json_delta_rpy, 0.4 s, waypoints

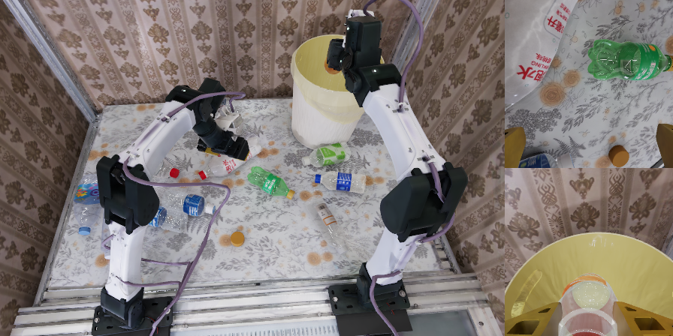R 537 -284 383, 92 -15 -35, -19 -98 -6, 34. L 388 36 160, 0 -37 -93, -50 -81 32, 89. Camera -117 -11 860, 54 -2 -84, -7 -100 -2

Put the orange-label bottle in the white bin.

{"right": {"position": {"x": 25.9, "y": -19.7, "z": -48.6}, "rotation": {"roll": 3.1, "pitch": 11.1, "yaw": -0.2}, "grip": 0.00}, "left": {"position": {"x": -1.7, "y": -15.8, "z": -3.4}, "rotation": {"roll": 1.0, "pitch": -5.7, "yaw": -11.8}, "grip": 0.95}}
